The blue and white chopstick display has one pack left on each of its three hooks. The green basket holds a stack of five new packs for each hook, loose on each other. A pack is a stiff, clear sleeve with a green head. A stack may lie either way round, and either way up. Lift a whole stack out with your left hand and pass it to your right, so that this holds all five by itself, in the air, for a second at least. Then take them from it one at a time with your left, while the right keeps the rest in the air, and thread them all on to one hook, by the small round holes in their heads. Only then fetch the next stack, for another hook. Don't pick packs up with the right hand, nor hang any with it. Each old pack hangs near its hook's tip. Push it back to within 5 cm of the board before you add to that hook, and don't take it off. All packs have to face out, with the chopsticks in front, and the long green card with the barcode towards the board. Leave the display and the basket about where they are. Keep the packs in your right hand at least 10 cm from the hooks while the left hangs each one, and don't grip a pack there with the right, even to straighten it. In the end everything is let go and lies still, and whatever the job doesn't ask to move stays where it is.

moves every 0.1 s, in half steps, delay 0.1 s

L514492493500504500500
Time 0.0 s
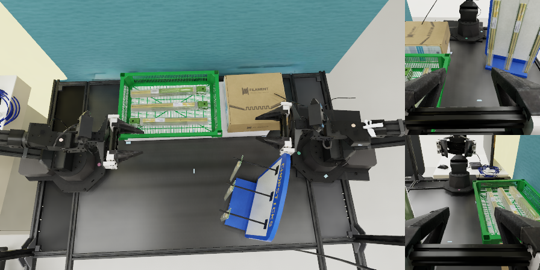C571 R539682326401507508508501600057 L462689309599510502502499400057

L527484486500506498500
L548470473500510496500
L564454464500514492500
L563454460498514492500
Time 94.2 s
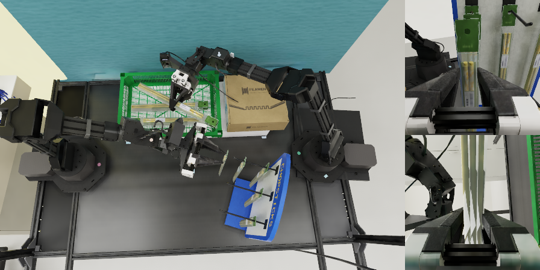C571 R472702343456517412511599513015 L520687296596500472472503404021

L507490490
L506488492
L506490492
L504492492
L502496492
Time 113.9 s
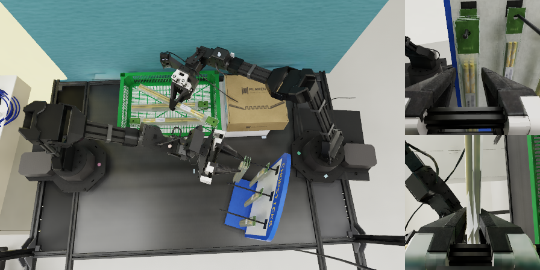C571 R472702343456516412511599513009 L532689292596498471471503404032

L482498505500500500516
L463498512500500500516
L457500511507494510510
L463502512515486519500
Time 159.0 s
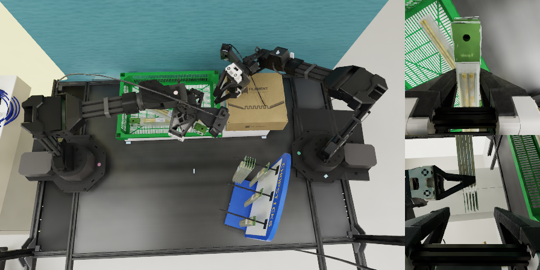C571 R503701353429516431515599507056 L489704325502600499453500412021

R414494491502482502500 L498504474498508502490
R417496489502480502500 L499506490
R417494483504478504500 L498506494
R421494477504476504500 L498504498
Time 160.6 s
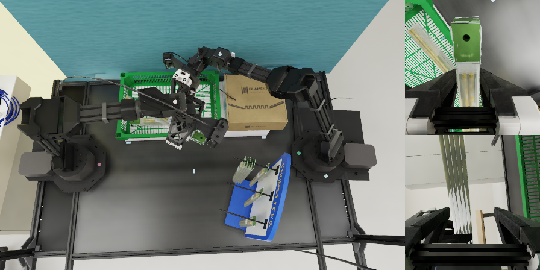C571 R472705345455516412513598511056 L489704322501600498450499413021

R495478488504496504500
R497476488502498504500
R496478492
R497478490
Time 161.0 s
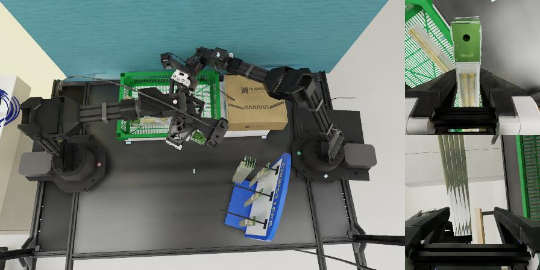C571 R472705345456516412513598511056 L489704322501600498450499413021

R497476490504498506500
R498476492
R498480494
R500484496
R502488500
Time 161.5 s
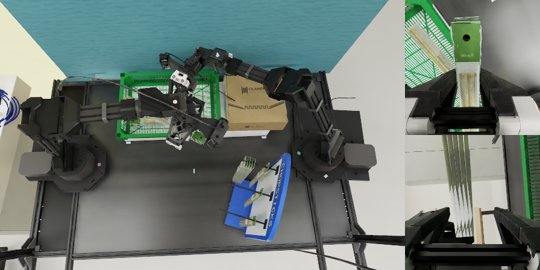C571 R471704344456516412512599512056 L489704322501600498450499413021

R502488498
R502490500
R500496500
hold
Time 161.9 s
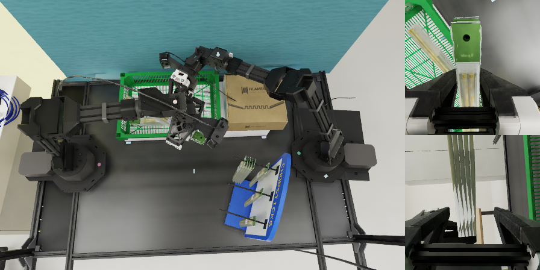C571 R471703344456516412511599512056 L489704322501600498450499413021

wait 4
R493498490
R487496477
R480496459
R477496453
R478500459
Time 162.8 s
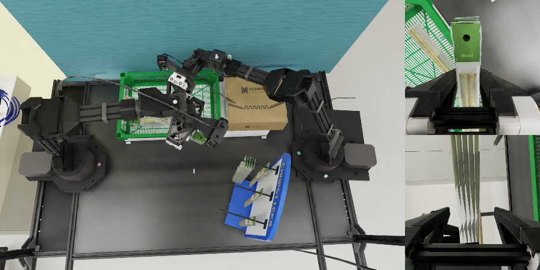C571 R468702339456516412510599513056 L489704322501600498450499413021

R482500467
R485502475
R487500479
R489502483
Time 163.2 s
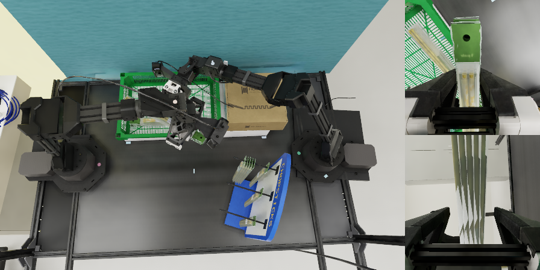C571 R465702333456516412510599513056 L489704322501600498450499413021

R491502483
R495504490
R494502492
R491502489
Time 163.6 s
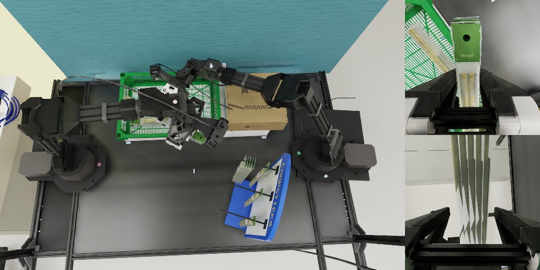C571 R464702331456516412510599513056 L489704322501600498450499413021

R491502487
R495504490
R496506494
R498504500498500496495
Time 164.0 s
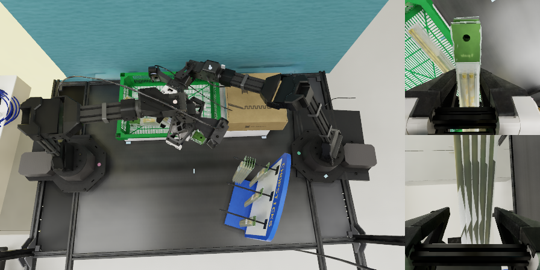C571 R463701329456516412510599513056 L489704322501600498450499413021

R498506502498500496495
R498506502498500498494
R500506502498500498494
R500508502498500498494
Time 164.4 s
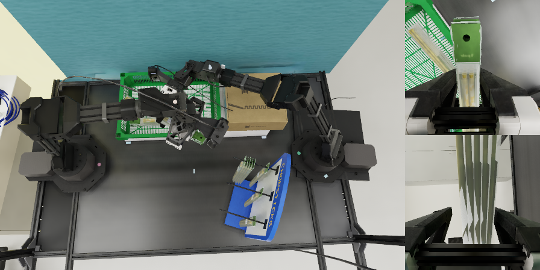C571 R463701329456516412510599513047 L489704322501600498450499413021

R500508502498500498494
R500508500498500498494
R500508502500500498494
R498508500500500498494
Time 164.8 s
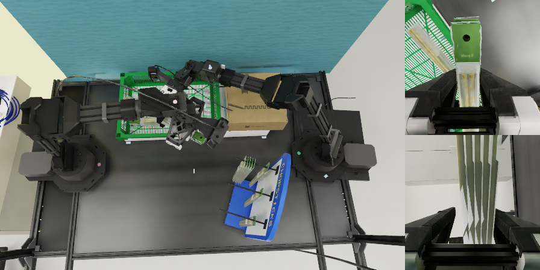C571 R463701329456516412510599513039 L489704322501600498450499413021

R498508502500502498494
R498508500500500498494
R500504502500500500494
R500502502500500498494
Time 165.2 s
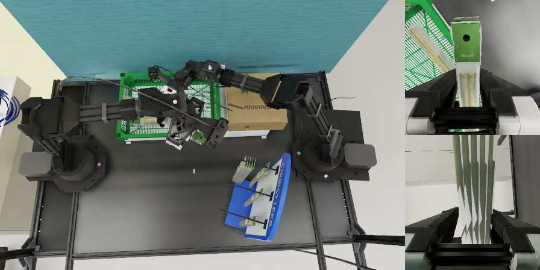C571 R463702329456516412511599513031 L489704322501600498450499413021

R500500500500500500494
R500500500500500500494
R500500498500500500495
R500500498500500500495
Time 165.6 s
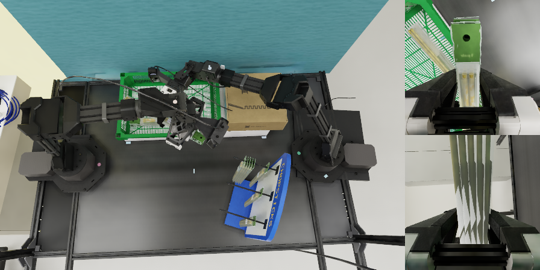C571 R463702329456516412511599513028 L489704322501600498450499413021

R500500500500500500507
hold
hold
hold
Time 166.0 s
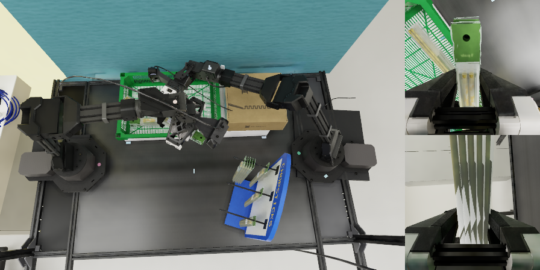C571 R463702329456516412511599513028 L489704322501600498450499413021

hold
L500502500502500500524
L500500502502500500524
L500500500500500500520
hold
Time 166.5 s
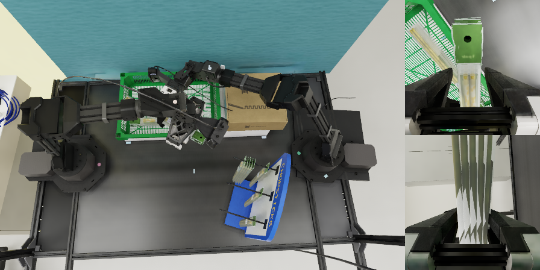C571 R463702329456516412511599513028 L489704322501600499450499413043

hold
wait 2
L500488500
L502474500
L504462498500498498500
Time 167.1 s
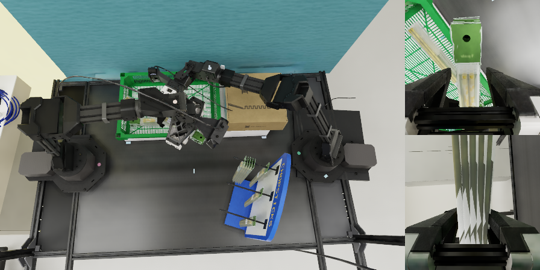C571 R463702329456516412511599513028 L488703322500600498450499413044

L506458496
L506470498
L506484498
L506492498
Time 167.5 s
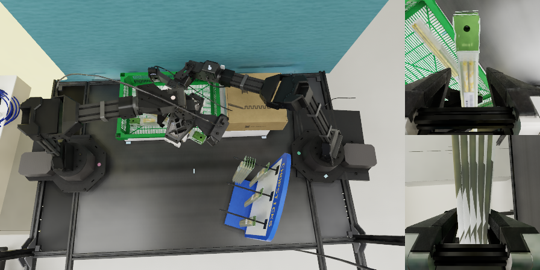C571 R463702329456516412511599513028 L488698322501600498450499413044

L506496498
L506496498
L508496498
L504498496
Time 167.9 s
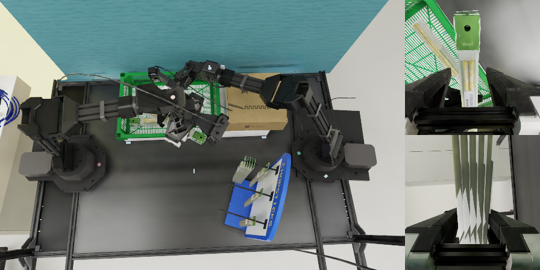C571 R463702329456516412511599513028 L489697322501600498451499413044

hold
hold
hold
hold
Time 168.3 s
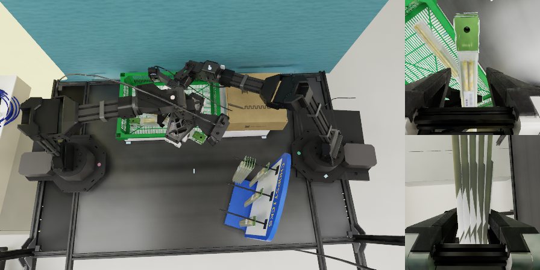C571 R463702329456516412511599513028 L489697322502600498451499413044

hold
hold
hold
hold
L500498500
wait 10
L500500498500500502460
L500498500500498500460
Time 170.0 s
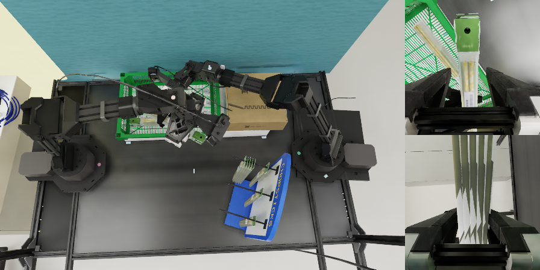C571 R463702329456516412511599513028 L489697322501600498451499413031

L500500500500500500470
L500500500502500500480
L500502500502500500480
L500498500500500500480
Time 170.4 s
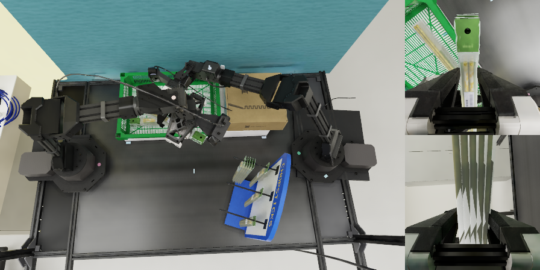C571 R463702329456516412511599513028 L489697321501600499451499413021

R500500500500500500522
R500500500500500500522
R500500502500500500514
hold
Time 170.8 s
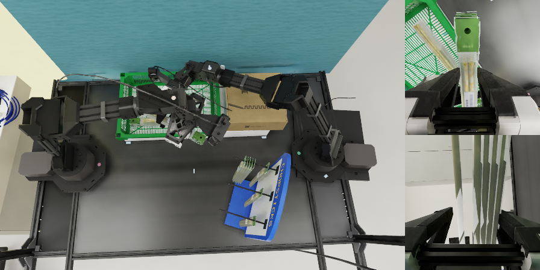C571 R463702329456516412511599513049 L489697321501600499451499413021

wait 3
L491502485
L482502469
L471504442500500496490
L465500424498500492490
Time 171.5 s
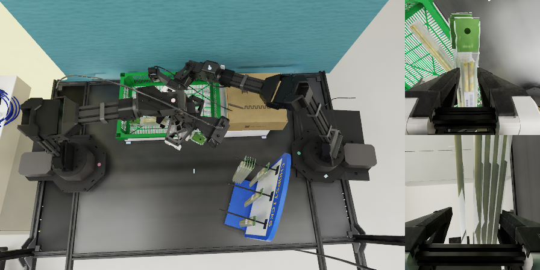C571 R463702329456516412511599513049 L488698317501600499452499413021

L472500440498500492490
R500500500500502500495 L493498453497498480490
R500498500500500500495 L508500460494494468490
R500498500500500500494 L517496457490492459490
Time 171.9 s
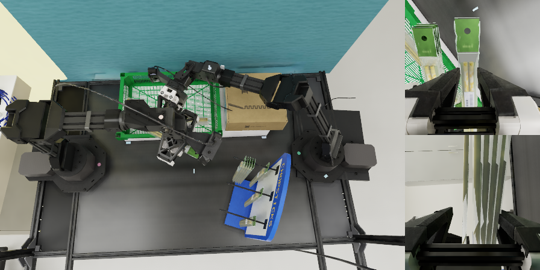C571 R463702329456516412511599513045 L487698308513599497453503412021

R500500500500500500494 L519494453491492457490
R500500500500500500494 L519492453489492457490
R500500502500502500494 L519492453489494457490
R500500500500500500494 L517492455489494457490
